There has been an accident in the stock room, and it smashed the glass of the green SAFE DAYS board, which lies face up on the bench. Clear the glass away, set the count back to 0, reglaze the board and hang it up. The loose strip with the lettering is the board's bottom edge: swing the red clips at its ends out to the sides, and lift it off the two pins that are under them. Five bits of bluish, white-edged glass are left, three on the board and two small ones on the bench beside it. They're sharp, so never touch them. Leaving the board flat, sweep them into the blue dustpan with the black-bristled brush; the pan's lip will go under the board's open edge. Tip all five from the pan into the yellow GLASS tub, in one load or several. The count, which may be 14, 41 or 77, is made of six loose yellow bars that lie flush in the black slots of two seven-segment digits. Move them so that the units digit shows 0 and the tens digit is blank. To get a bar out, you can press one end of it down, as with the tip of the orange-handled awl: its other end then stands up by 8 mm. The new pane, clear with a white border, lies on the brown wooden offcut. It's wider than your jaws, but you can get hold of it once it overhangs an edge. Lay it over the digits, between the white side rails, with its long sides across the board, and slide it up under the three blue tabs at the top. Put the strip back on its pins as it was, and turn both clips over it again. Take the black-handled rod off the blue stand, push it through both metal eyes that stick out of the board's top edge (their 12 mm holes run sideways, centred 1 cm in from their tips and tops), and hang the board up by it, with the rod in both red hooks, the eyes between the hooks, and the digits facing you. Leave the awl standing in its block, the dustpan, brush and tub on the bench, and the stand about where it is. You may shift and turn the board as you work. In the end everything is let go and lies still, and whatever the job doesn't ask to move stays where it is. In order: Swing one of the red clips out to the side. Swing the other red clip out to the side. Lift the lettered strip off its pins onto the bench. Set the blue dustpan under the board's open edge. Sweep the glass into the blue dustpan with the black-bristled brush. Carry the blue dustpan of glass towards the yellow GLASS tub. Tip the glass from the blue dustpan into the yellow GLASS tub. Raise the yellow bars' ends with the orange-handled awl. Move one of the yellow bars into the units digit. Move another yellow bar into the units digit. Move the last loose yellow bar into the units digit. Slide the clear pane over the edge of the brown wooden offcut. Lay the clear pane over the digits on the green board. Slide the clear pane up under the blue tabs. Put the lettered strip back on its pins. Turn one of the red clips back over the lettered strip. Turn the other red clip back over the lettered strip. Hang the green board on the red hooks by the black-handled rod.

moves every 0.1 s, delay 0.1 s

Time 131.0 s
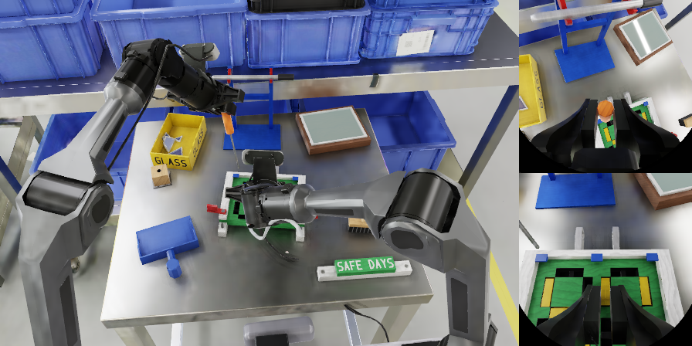C549 R504677391506570571400500508009 L483641414541580543411526536016

hold
hold
hold
R500500499500500500514
R500500500500500500512
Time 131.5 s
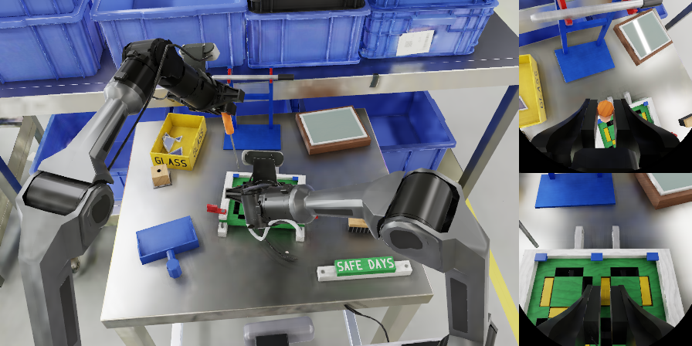C549 R504677391506570571400500508011 L483641414541580543411526536016

R501500500500500500508
hold
hold
hold
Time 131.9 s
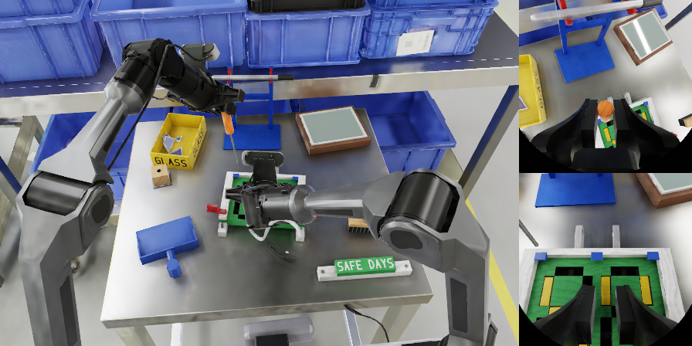C549 R504677391506570571400500508019 L483641414541580543411526536016

R499493500
R498487500500500501500
R497483500
R498480500
R488484498
R477489496500500501500
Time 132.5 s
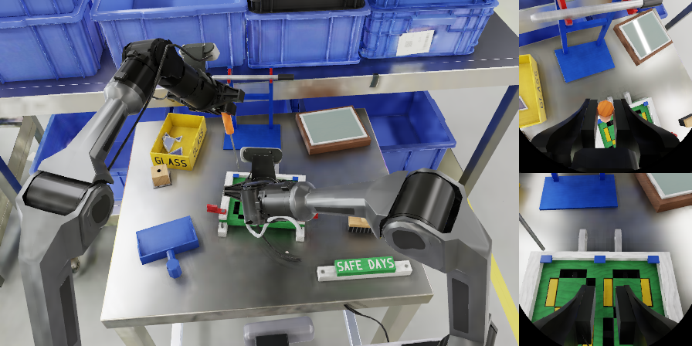C549 R503674391505571571400500507019 L483641414541580543411526536016

R467489495 L501502494
R465491494500499501500 L503504490500501501490
R469491495 L504503487
R478492497 L503498490
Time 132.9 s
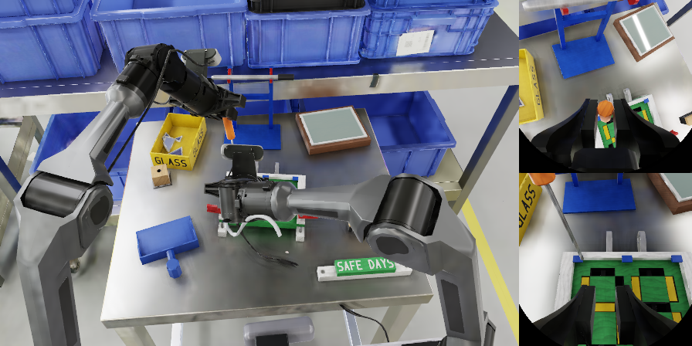C549 R491671390503570571400498507019 L484644411541581541411527536016

R485497500 L500500491
R490500502 L499504491
R492501502 L498506492
R496501503 L499504495500500501490
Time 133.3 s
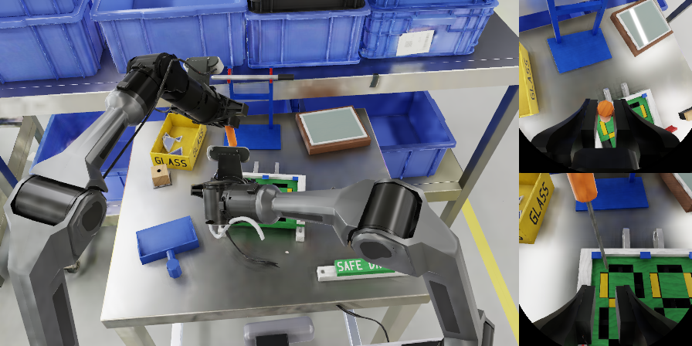C549 R487672389504570571400499507019 L485646408541581541411526536016

R499501503 L498501498
R501501504500500500500 L498500499
R501502505 L497502499
R502503506 L496503499
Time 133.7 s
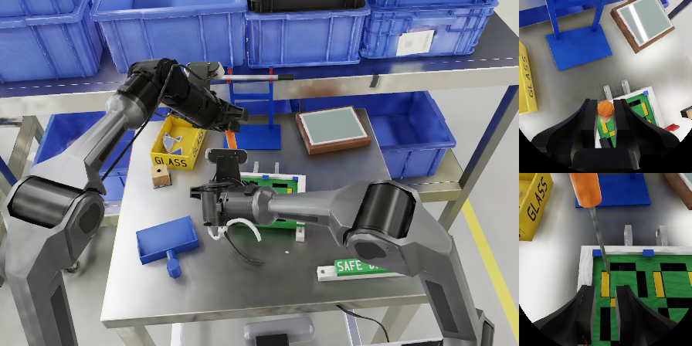C549 R487674390505571571400500507019 L485647408541582541411526537016

R502503506501501500500 L496501500
R502501505 L497499500
R501498504 L497497500
R501495504 L497496500
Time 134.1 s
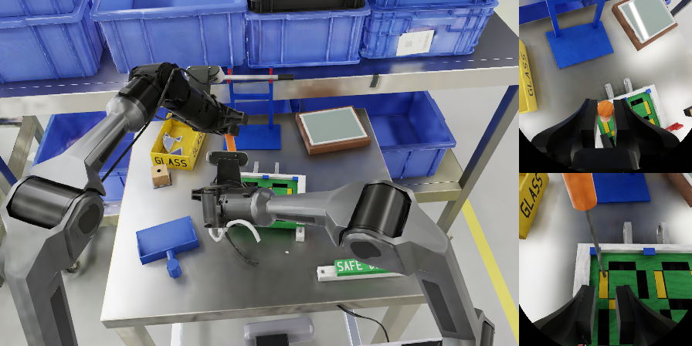C549 R488677390506571570400501507019 L484649407540582541411525537016

R501494504 L497496500
R501494503 L498496501
R501495503 L498497501
R501495503 L498498501
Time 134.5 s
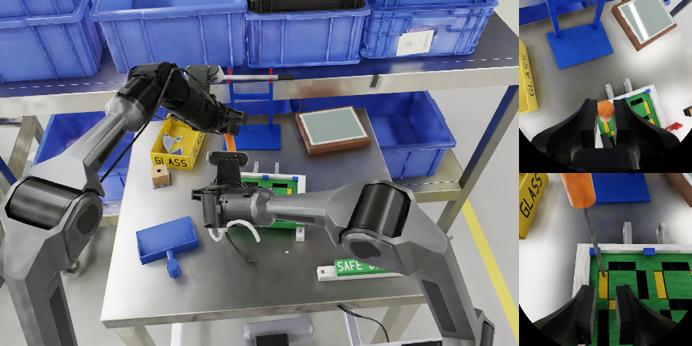C549 R488677390506571570400501507019 L484649407540582541411525537016

R500495502 L499498501
R500496501 L499499500
R499496501
R499497501
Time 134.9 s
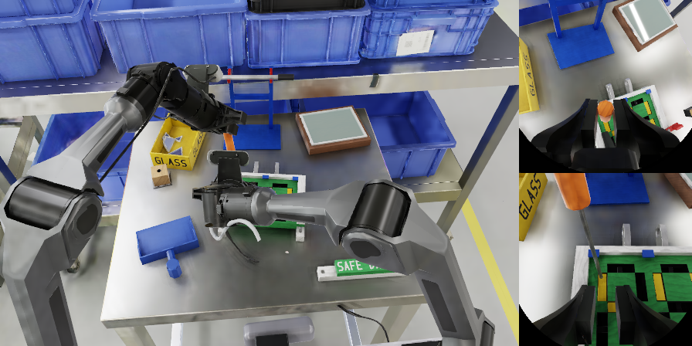C549 R488676391506570571400501508019 L484648407540582541411525537016

R499497500
R499497500
R499498500
hold
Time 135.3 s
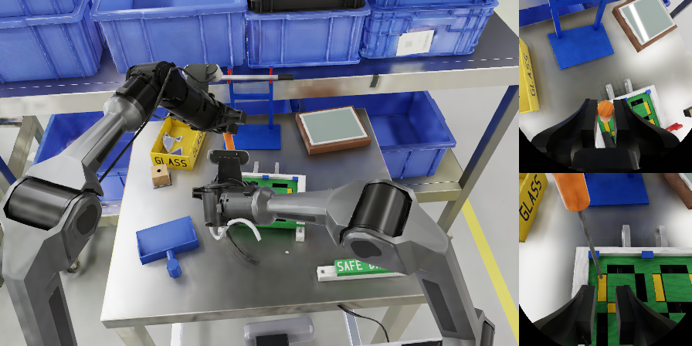C549 R488676391506570571400501508019 L484648407540582542411525537016

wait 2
R500503501 L499504500
R500506503 L498508500499499500490
R500508504 L498511500
R501510504 L499512501
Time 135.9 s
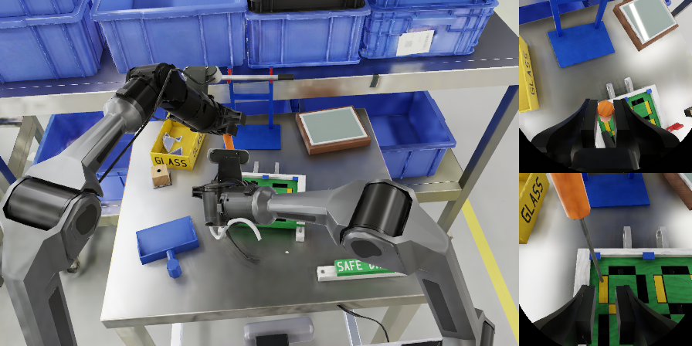C549 R488676392505570571400500508019 L483649407540582541410526536016

R501509503 L502509503
R501510501 L505509503499501501490
R501509500 L505510503498502502490
R501509500 L504506502499501501490
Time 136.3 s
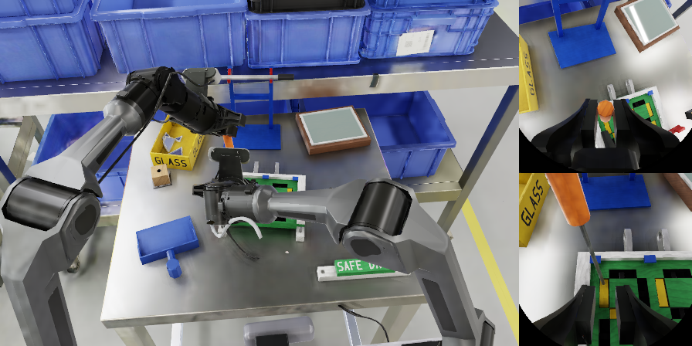C549 R488676393505570572400499508019 L483651408540581542410526536016

R501508500 L502502499
R501508500 L501500497
R501507499 L501501498
R500505499 L501501498
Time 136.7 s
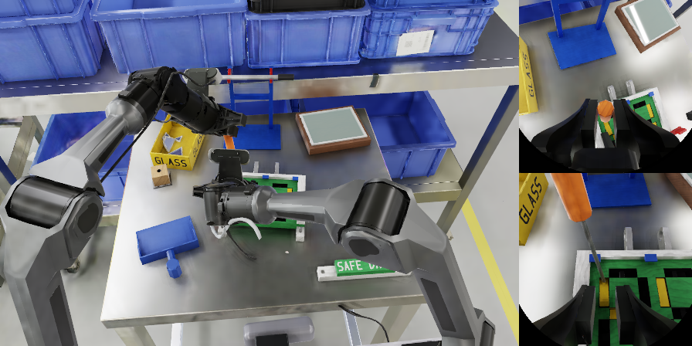C549 R488677393505570571400499508019 L484651408540581542410526536016

R501502500 L501501498
R501501500 L501501498
L502501498
L502501498
L501501498
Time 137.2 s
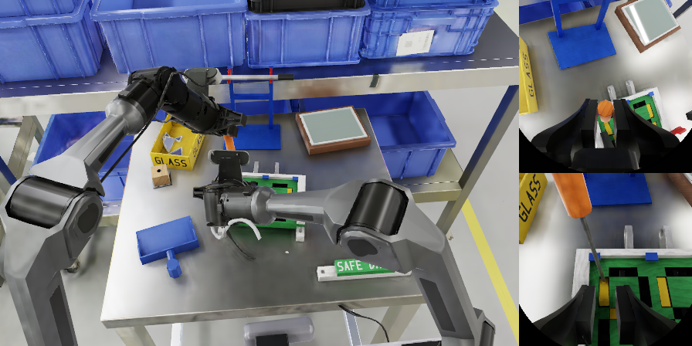C549 R488678393505570571400500508019 L484651408540581542410526536016

L501501498
hold
hold
hold
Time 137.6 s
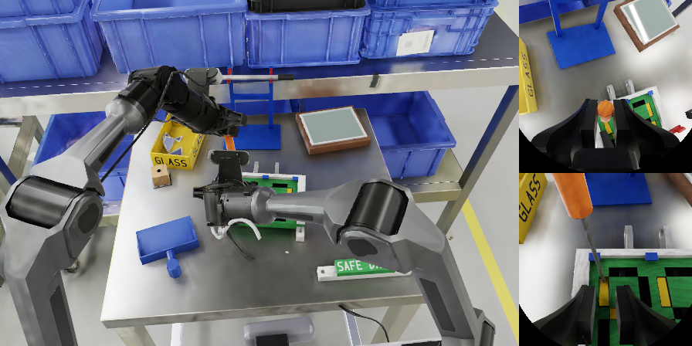C549 R488678393505570571400500508019 L484650408541581541411526536016

hold
hold
R500500500500500501480
R500500500500500501480
R501500499500500500492
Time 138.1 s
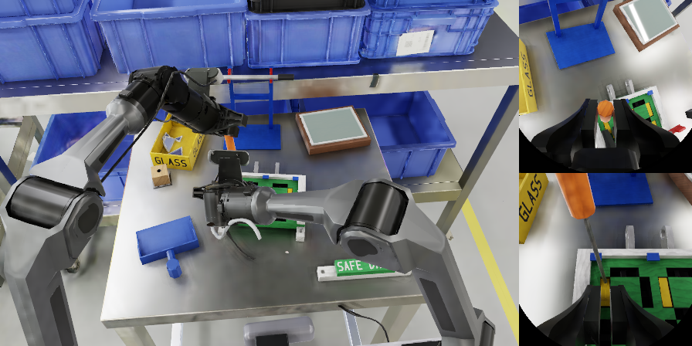C549 R487678393505570571400500507009 L484650408541582541411526537016

R501501499500500500492
R501501499500500500492
hold
hold
L500495500
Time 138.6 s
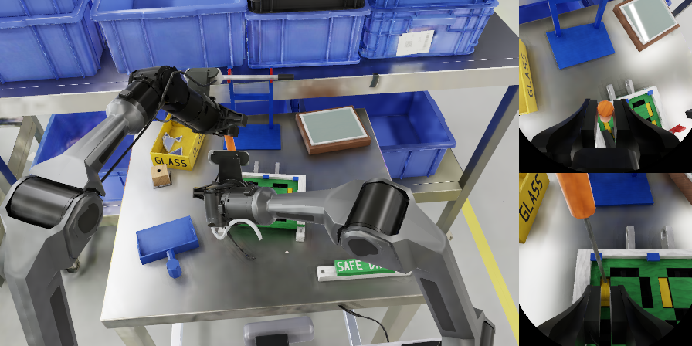C549 R487678393504570571400500507009 L484650408541582541411526537016

L500489500
L494481507
L488475515
R499489498500501501492 L478479519501498498490
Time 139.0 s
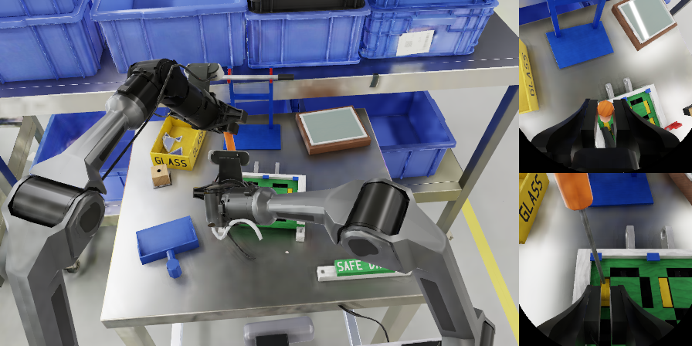C549 R487678393504570571400499507009 L484647408540582540411525538016

R496477495 L469486520501498497490
R499475493500500500492 L470490517502499498490
R502474491500498498492 L476490513503500498490
R514481484500494494492 L487490508503500498490
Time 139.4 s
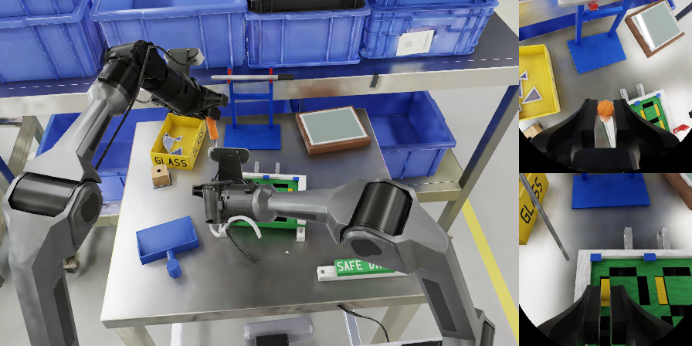C549 R488675392505571571400500507008 L474643413539582541410525536016

R522489477499491491492 L496492505502500498490
R524496475499489490492 L501493503
R513496483500491493492 L502494503
R508495487501491494492 L501495503
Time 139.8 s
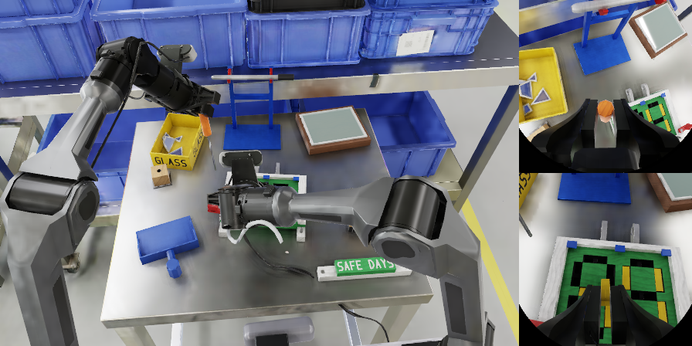C549 R497672385508572569400509501008 L471642414539582542410524537016

R506495489501491494492 L501495503
R507496489501491494492 L501495502
R505497491501492495492 L500496502
R503498493500494496492 L500498501
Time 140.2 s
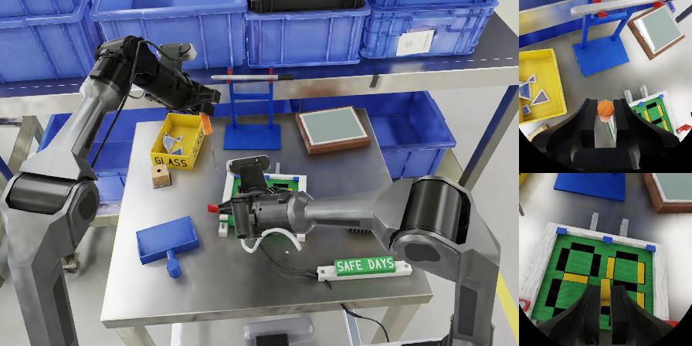C549 R502671381507571570401516494009 L472642414540582542410525537016

R502498494500495496492
R501498494500495497492
R499502496501496498492
R497505498501497499492
